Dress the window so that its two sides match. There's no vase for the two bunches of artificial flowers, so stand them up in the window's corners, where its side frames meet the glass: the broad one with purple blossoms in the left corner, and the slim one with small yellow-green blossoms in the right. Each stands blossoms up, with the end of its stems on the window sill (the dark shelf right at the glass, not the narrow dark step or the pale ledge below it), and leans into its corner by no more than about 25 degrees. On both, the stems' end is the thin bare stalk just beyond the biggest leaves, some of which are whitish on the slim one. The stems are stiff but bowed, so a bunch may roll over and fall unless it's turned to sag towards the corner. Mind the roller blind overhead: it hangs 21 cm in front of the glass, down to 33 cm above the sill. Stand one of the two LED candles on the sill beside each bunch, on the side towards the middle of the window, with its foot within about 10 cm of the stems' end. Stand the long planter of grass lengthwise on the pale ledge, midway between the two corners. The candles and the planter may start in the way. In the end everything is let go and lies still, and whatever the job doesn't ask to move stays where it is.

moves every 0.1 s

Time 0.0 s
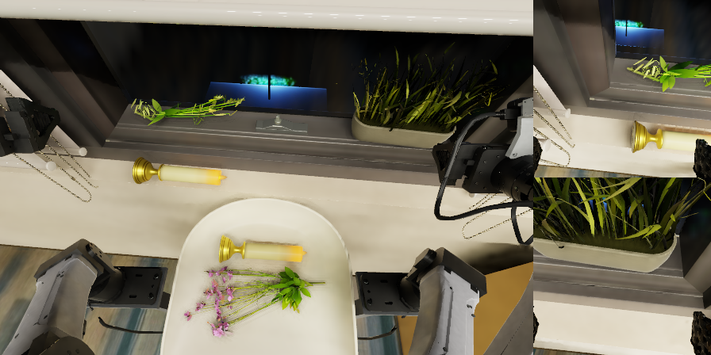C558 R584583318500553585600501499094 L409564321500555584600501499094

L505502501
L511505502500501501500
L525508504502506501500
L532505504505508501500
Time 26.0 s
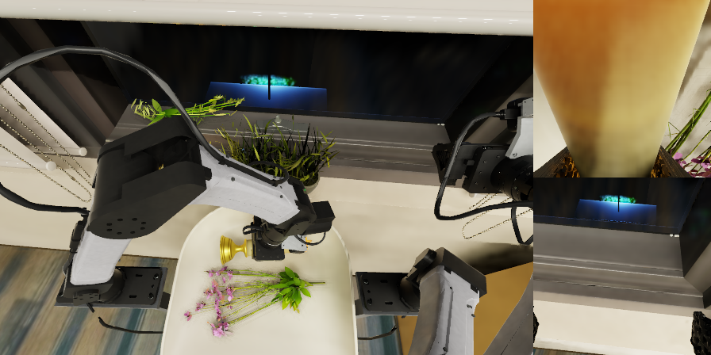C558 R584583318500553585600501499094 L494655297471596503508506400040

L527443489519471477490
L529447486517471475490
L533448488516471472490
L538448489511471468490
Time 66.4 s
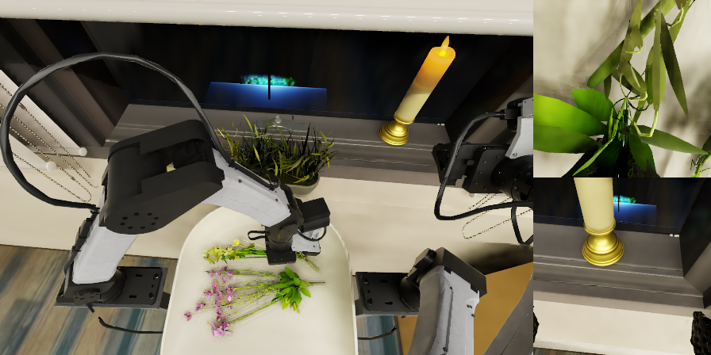C558 R584583318500553585600501499094 L508666295501600491509491401016

L500500500500500500500
hold
L501499501
L501498501
L501497501
L501496501
L501495501
L501495501
L501494501
L501493501
L501493501
L501493501500500499523
L501493501500500499523
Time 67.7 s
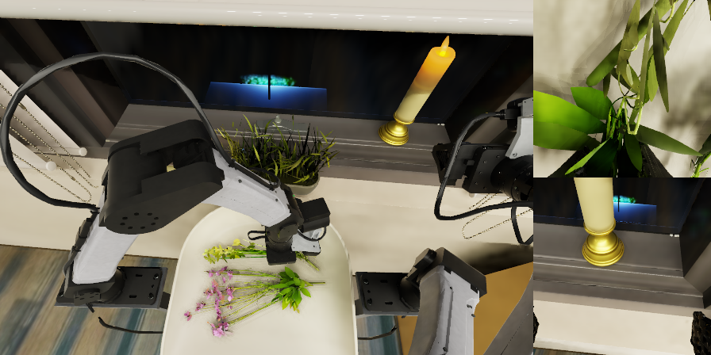C558 R584583318500553585600501499094 L508666295501600491509491401031

L501493501500500499513
L501493501
L501493501
L502493501
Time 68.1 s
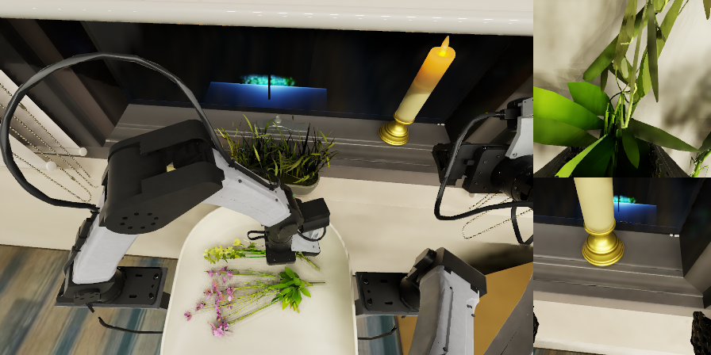C558 R584583318500553585600501499094 L507666295500600491509491401038

L502493501
L503494501
L498487500500500501500
L492481499499500503500
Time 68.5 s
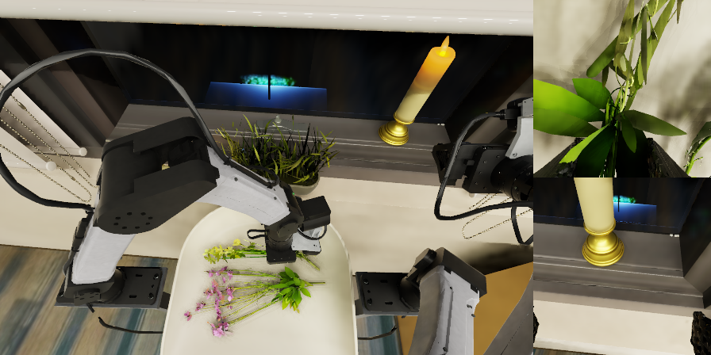C558 R584583318500553585600501499094 L507663295500600491508491401038

L490469500499501504500
L490459501500501504500
L488447507502505503500
L484439512505508502500
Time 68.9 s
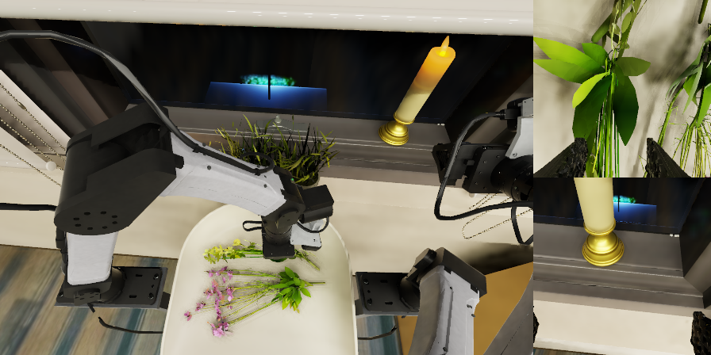C558 R584583318500553585600501499094 L506652294498600491506491401038

L467441517508514502500
L452447521509519502500
L435460519505521503505
L424472516501521504505
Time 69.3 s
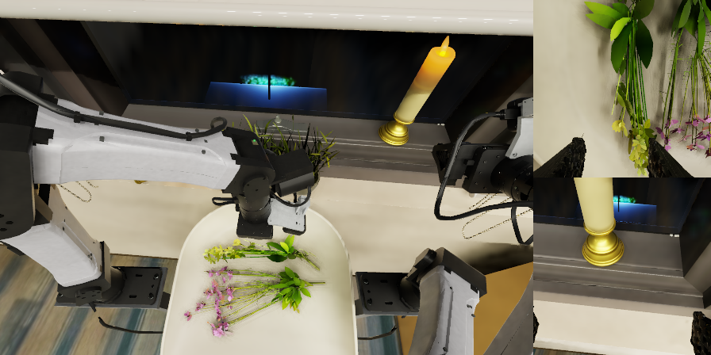C558 R584583318500553585600501499094 L493629301503600500490500401041

L420483514499518504507
L421488513499516502505
L421493514501512502507
L421497517504508502505
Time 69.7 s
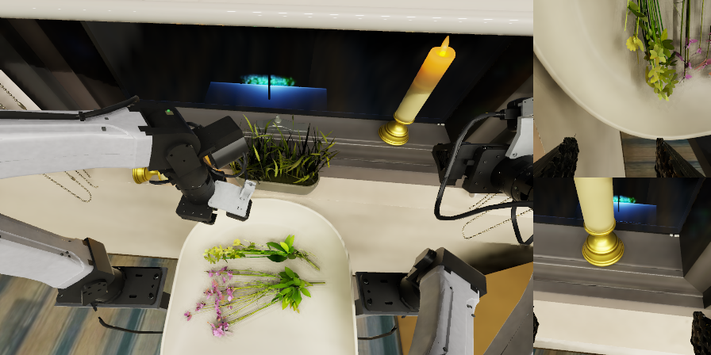C558 R584583318500553585600501499094 L467623308504600502481502402050

L423499524510502505507
L425500530516498507505
L438498542518495509505
L449495552519493510500
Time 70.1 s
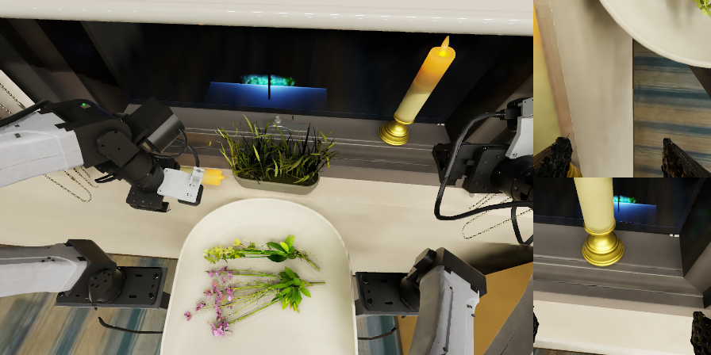C558 R584583318500553585600501499094 L444620317499599516488516402057

L473496557514496507500
L491497558511499503500
L504498552507500500500
L508497546506500499500
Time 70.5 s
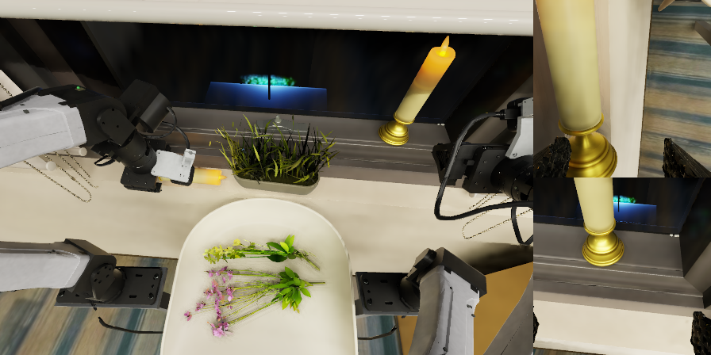C558 R584583318500553585600501499094 L438620328493598521491520403058

L507498533505500499500
L506500523505500499500
L505501517504500499500
L504502516504499499500
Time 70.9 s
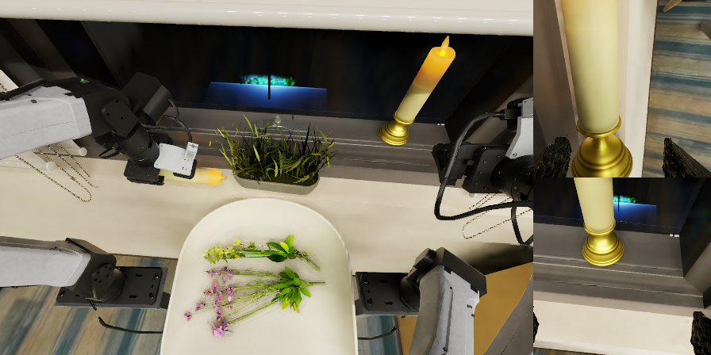C558 R584583318500553585600501499094 L439619331494597522490521403058

L504502516504499499500
L504502516504499499500
L504501514503499499500
L502500511503499499500
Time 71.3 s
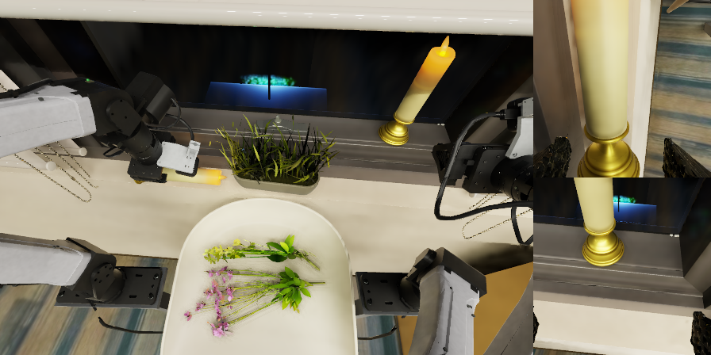C558 R584583318500553585600501499094 L440620334494597524490523403058

L502499507
L500499503
hold
hold
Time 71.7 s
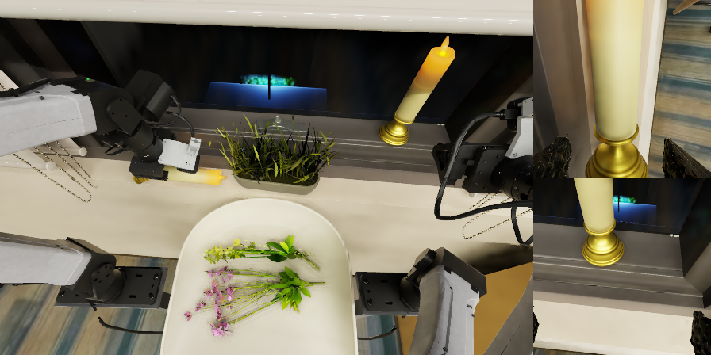C558 R584583318500553585600501499094 L440620336495597526491525404058

hold
L499509503
L498517507499499501500
L498526509
L497530507
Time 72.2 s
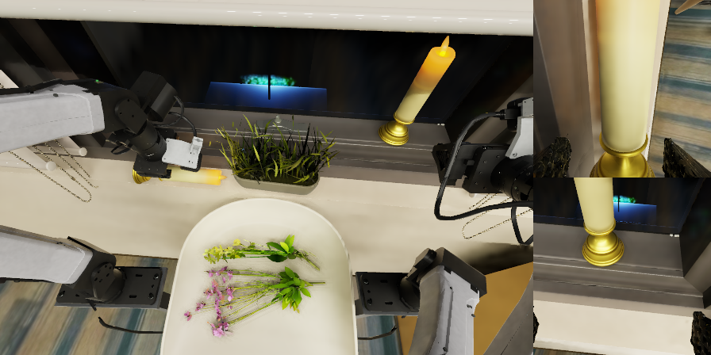C558 R584583318500553585600501499094 L440623339494597525492525403058

L497530503
L497527501
L498521500
L498519499
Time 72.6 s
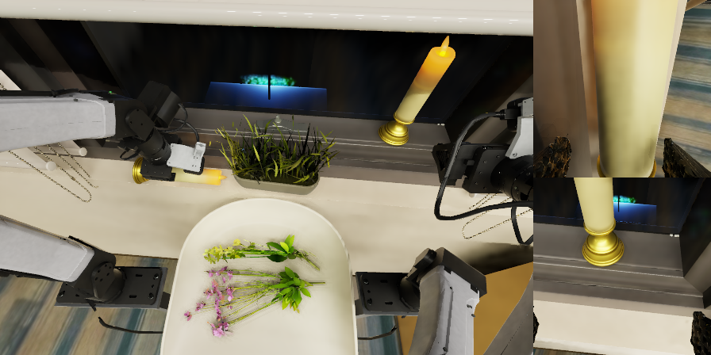C558 R584583318500553585600501499094 L439629341494596526492526404058

L498517497
L497518495497501501500
L497518494497501501500
L497518494497501501500
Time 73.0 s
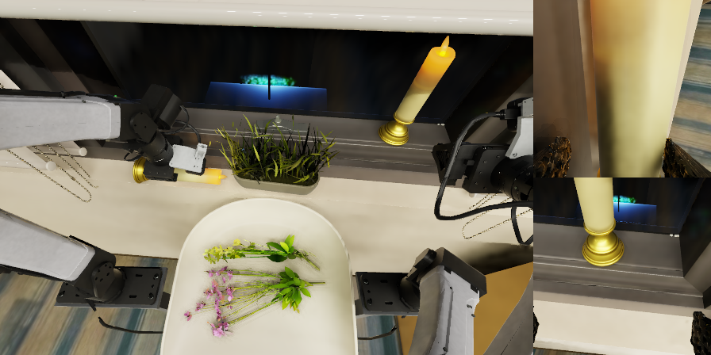C558 R584583318500553585600501499094 L439632342494596526492526404058

L497518493497501501500
L497515493
L497512492
L497510491
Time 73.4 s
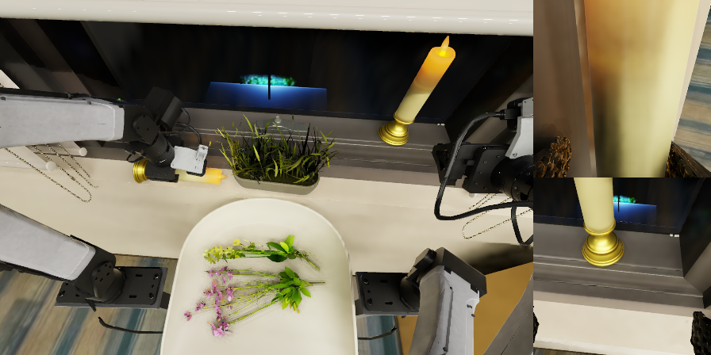C558 R584583318500553585600501499094 L439634343494596527492526404058

L497510490497500501500
L497510490497500501460
L497510490497500501460
L498508492497500501462
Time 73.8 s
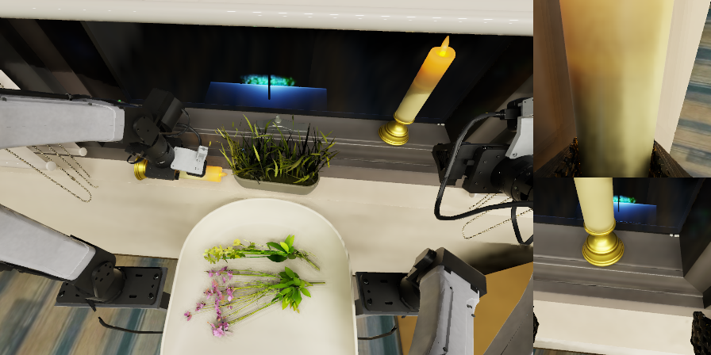C558 R584583318500553585600501499094 L439634343494596527492526404039

L497508491497500501462
L497508491497500501462
L497507491497500501490
L497507491497500501490
L497507491497500501490
L498507491497500501490
L497507492497500501490
L497507492497500501490
L497507491497500501490
L497507492497500501490
L498498488496500500490
L499488485495501500490
L498475481493499494490
L498462478492497487490
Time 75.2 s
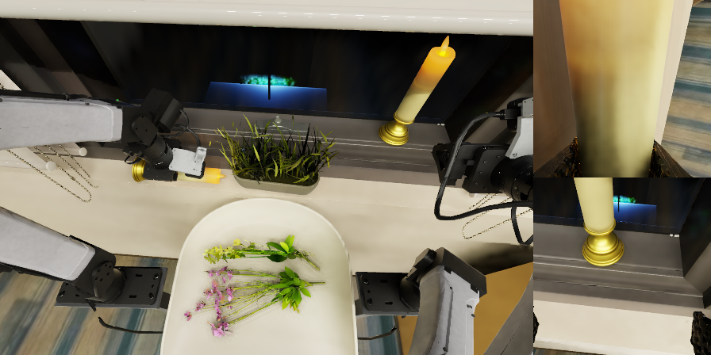C558 R584583318500553585600501499094 L438633340495597523493523403039

L496448487495491475490
L498442495498487466490
L504443500501484462490
L513445502504484461490
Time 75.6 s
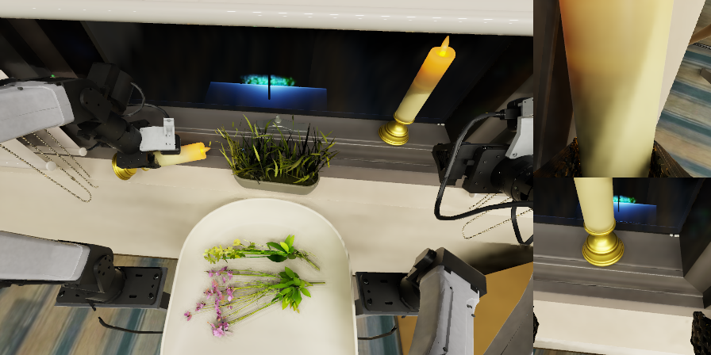C558 R584583318500553585600501499094 L432620342516595526517523404039

L524445503506484460490
L528442506508482459490
L532438509509481458490
L534436510510481457490
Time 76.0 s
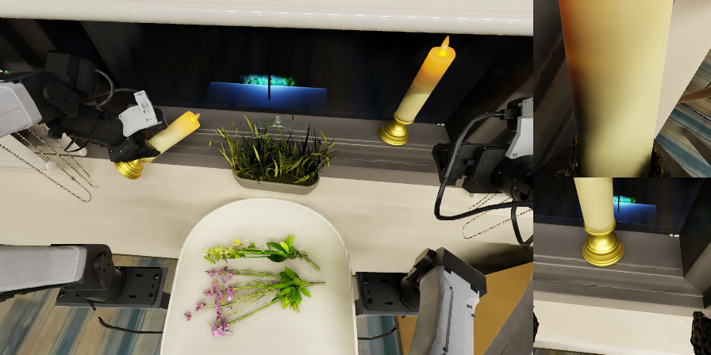C558 R584583318500553585600501499094 L436608343539584537543518412039

L535434513512483456490
L535434512512485456490
L535435510512488456490
L534433509513491456490
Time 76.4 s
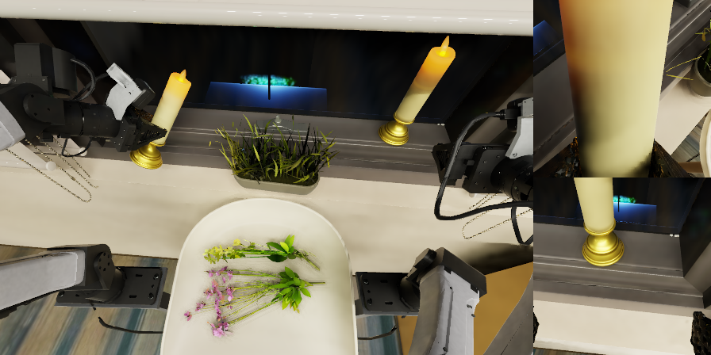C558 R584583318500553585600501499094 L443596346557563552564505423039

L530437507514494461490
L526441506514498467490
L521446505514500473490
L519450504515501477490
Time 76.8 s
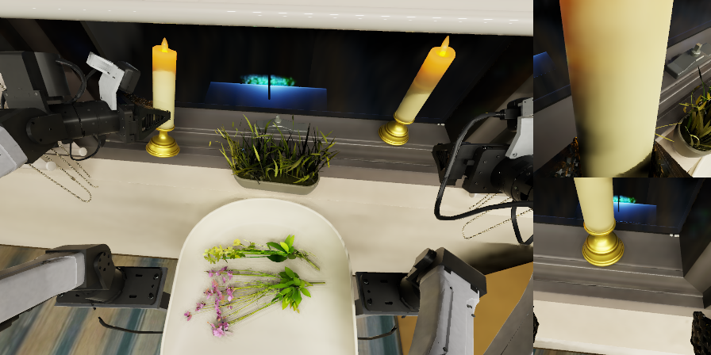C558 R584583318500553585600501499094 L447587349566542562571491431039

L516455502516502481490
L514458501516503484490
L512460502516503487490
L511462503516503490490
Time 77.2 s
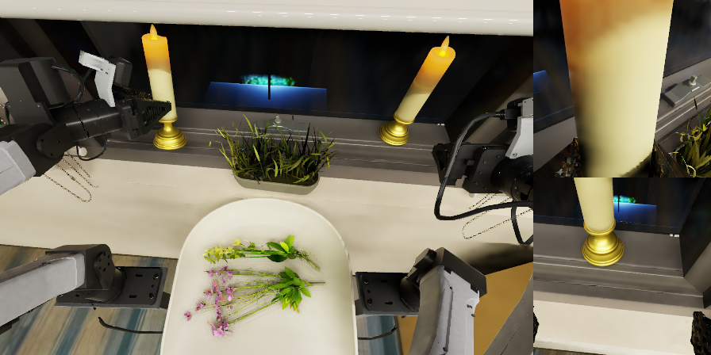C558 R584583318500553585600501499094 L448583351568530567573487433039

L509465503516503491490
L508468503516503493490
L506471506515502493490
L504473510515502494490
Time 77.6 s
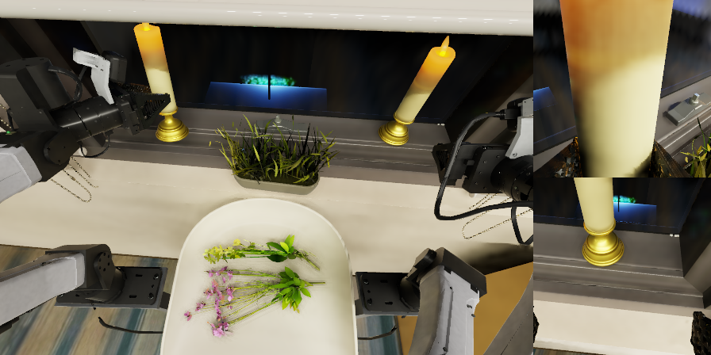C558 R584583318500553585600501499094 L448580354568521571573489433039

L501475514515501495490
L499475515515500495490
L499474516516500496490
L497474517517499496490
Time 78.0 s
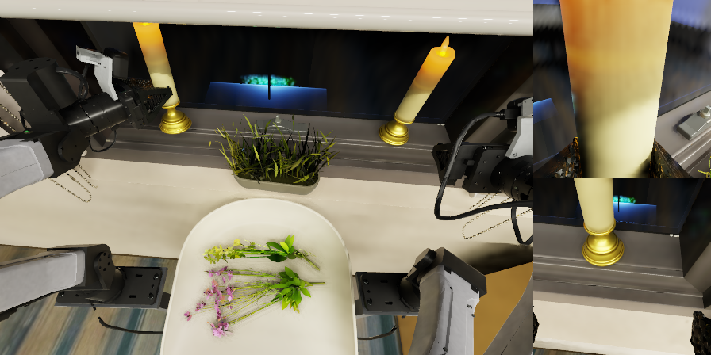C558 R584583318500553585600501499094 L448580358567516572574490433039

L495475520517499497490
L493476521517498498490
L493481521517498498490
L494484519517498498490
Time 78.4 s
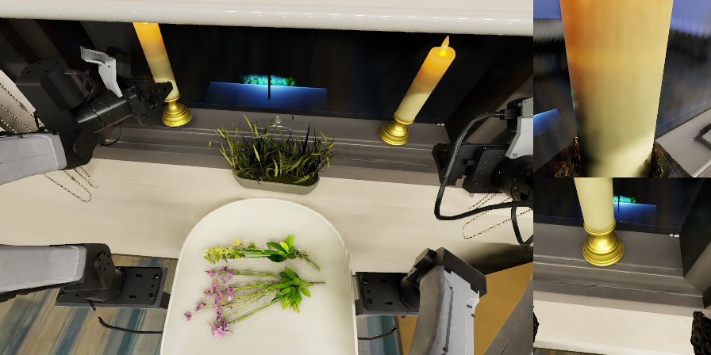C558 R584583318500553585600501499094 L446583366566509575575494434039

L496491514514499498490
L498498508511499498490
L499499504508500498490
L500498502506500499490
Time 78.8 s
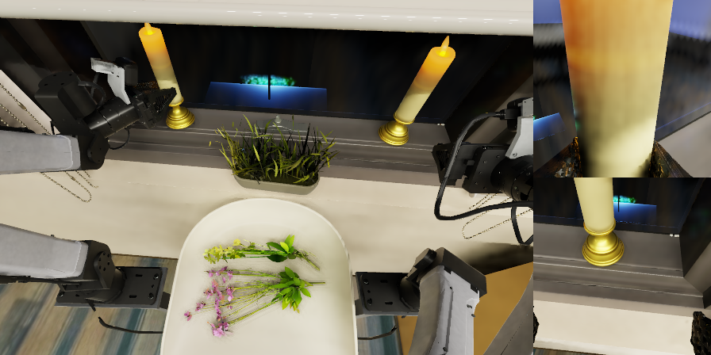C558 R584583318500553585600501499094 L445589369565508575576495435039

L500490501507500499490
L500485500507500499490
L500484500507500499490
L500485500507500499490
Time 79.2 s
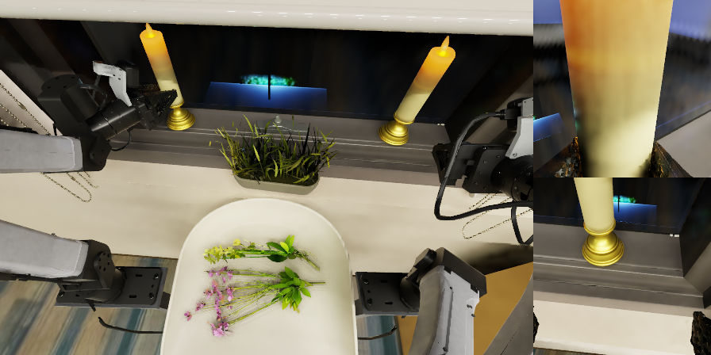C558 R584583318500553585600501499094 L445590369565507575576495435039

L500485500507500499490
L500485501506500499490
L500487501505500499490
L500490501504500499490
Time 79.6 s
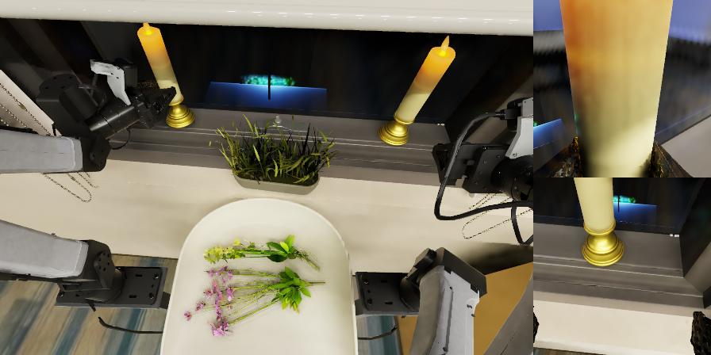C558 R584583318500553585600501499094 L445588369565504576576497435039

L500492500
L500495500
L500497500
hold
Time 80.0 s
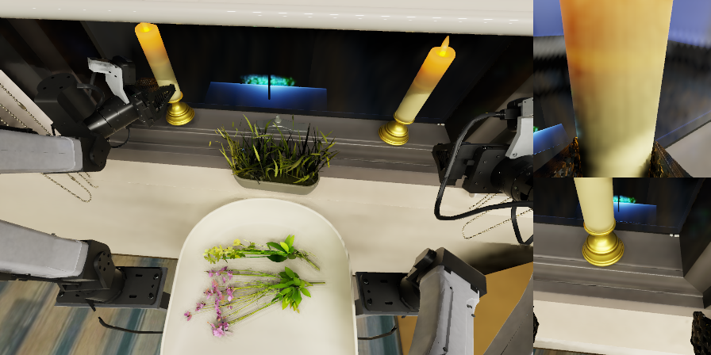C558 R584583318500553585600501499094 L445586369565502576576498435039

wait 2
L499501500
L497503501502500500490
L497506500
L499510500
L501511498
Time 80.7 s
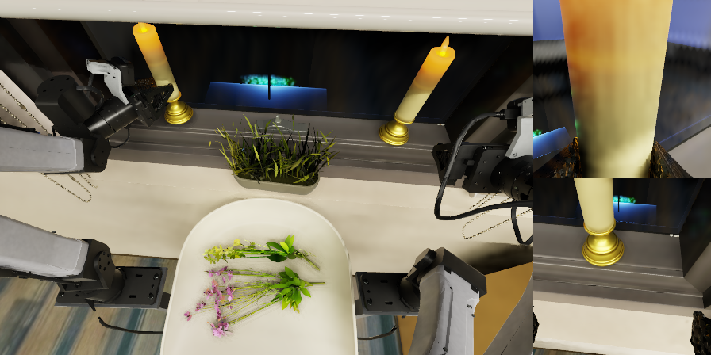C558 R584583318500553585600501499094 L444587370564501577577500436039

L502512497
L502512497
L502512497
L502513497
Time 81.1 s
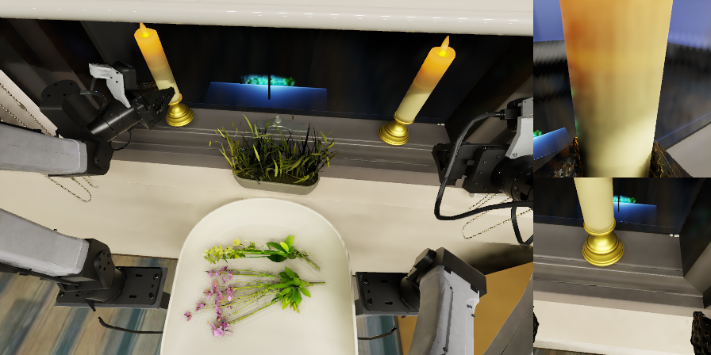C558 R584583318500553585600501499094 L444589370564500577577500436039

L502513497
L502512497
L502512497
L502513497
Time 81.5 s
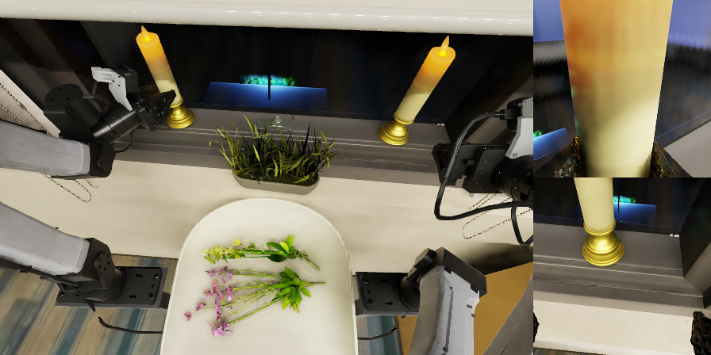C558 R584583318500553585600501499094 L444591370564500577577500436039

L502512497
L502511497
L500500500500500500490
hold
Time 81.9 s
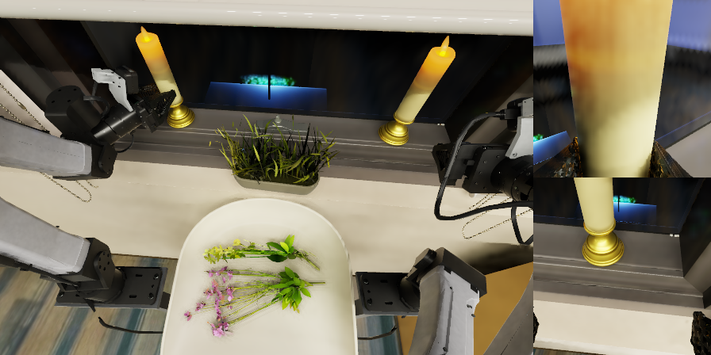C558 R584583318500553585600501499094 L444590370564498577577501436039

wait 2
R496508494493499497500 L500500500500500500536
R493516488486498494500 L500500500500500500536
R481523484481492491500 L500500500500500500530
R474525481480488488500
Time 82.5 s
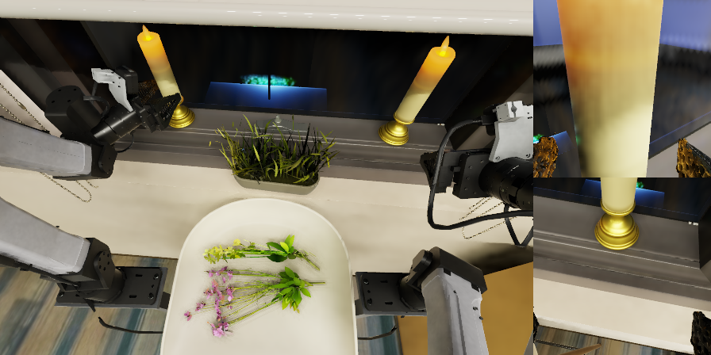C558 R578587316494563578599496511094 L444590370564498577577501436074

R467528481483483488490
R467531481486483489490
R467538481487482491488 L497501492500502500500
R466548481486481492493 L493501483500504500500
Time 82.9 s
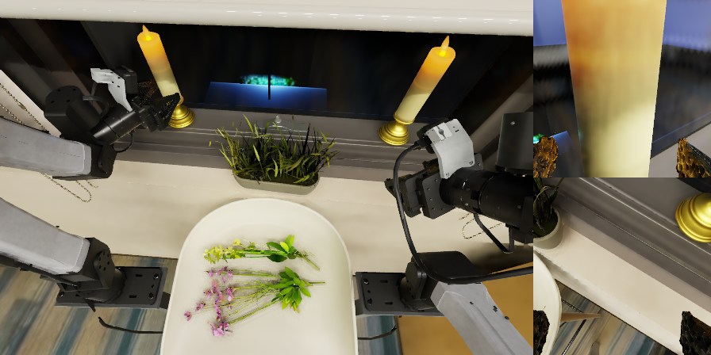C558 R561596311476573564589490545080 L443591370564498577577501436074

R467549480485480492489 L486504472498505500500
R466546481486479491492 L484504462497506500500
R466539484486479488489 L476508456493502499500
R465536486487479486492 L470517453488498497500
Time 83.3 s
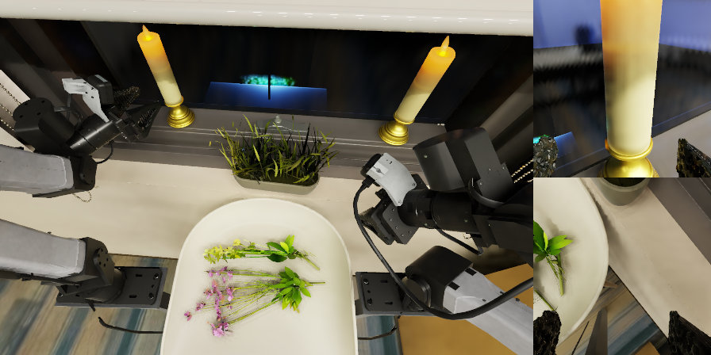C558 R548610302467586539568493573065 L433589360561498579579502439074

R465529490489479484489 L471527461480491496500
R466526492491480483493 L477533470475486495500
R462523496492479482490 L484534475473484495500
R457518500494478483493 L482539477472482496500
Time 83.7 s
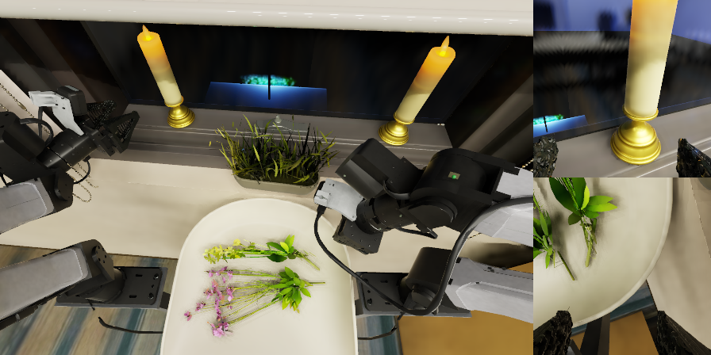C558 R537622296480597514543496590052 L424589351549506587587495451074

R447520506495476485493 L477543476470479496500
R442527507495473486500 L476545474469478496500
R443538506494472490500 L476543470469477496500
R446547504492472494500 L476538467470476497500
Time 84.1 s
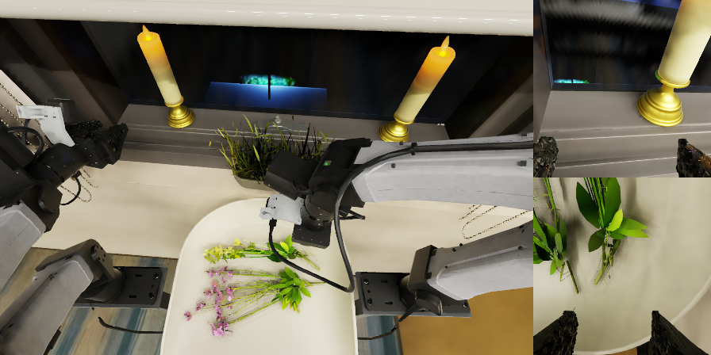C558 R520633297496600501519500598047 L417595344528523593596485475074

R459547500491476498500 L474532462470474498500
R468544497490479502500 L474527458470474499500
R481532495492485502500 L474526451470472499500
R488525495493489500500 L475525446469472499500
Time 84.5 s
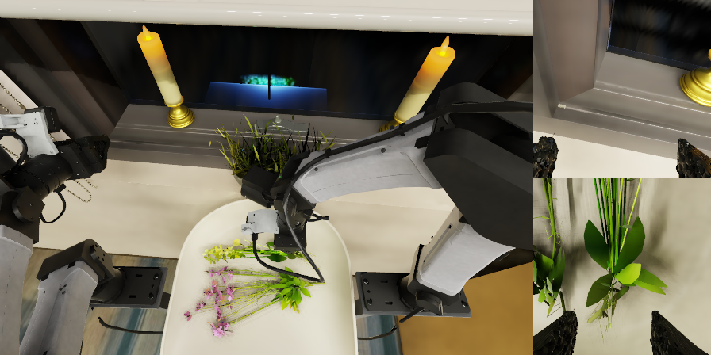C558 R512648297499600491502509600047 L408596334502541591599484505074

R493513497496493500500 L476524443469472500500
R496506497497495500500 L477521441469471499500
R499502497498497500500 L480517440471472499500
R500501497498498499500 L481513440473473499500
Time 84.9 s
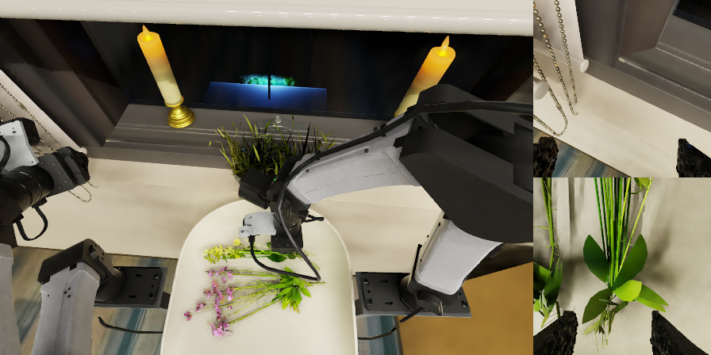C558 R510650297498599490498510599047 L400597320477560577593491535074

R502502497498498498500 L484510447477476499500
R502502496498498498500 L488508454481480499500
R502501497498498498500 L493506466486486499500
R503501497498499498500 L496504475489490499500
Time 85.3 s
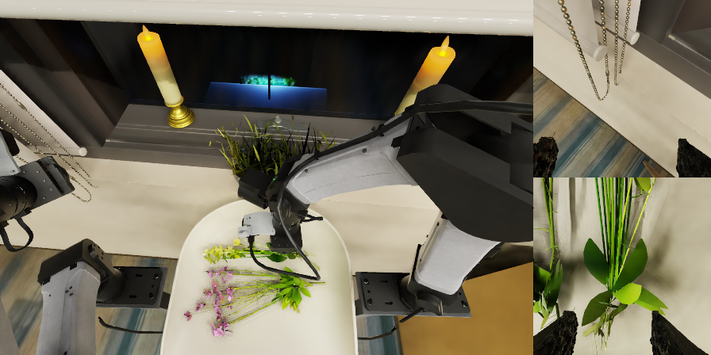C558 R510650297497599489497511599047 L396596310463568563585498553074

R504501497498499498500 L499504483492494498500
R505501497498500497500 L501504488494497498500
R505500497 L503505491494498498500
R504500498 L503505492495499498500
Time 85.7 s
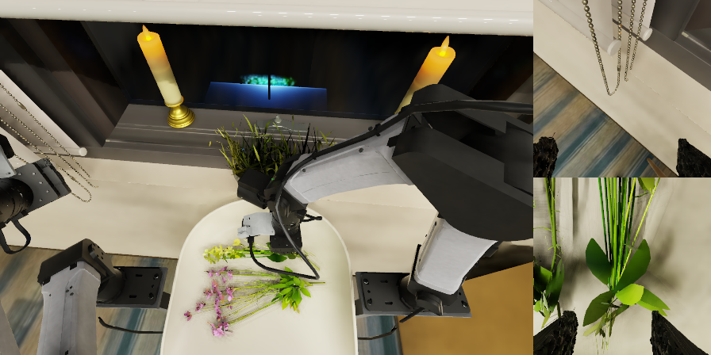C558 R510650297499599488497512599047 L395596308460569560583499556074

R503500498 L503504492495499498500
R502500499 L503504493495500498500
L503503495496501498500
L502503496497501499500
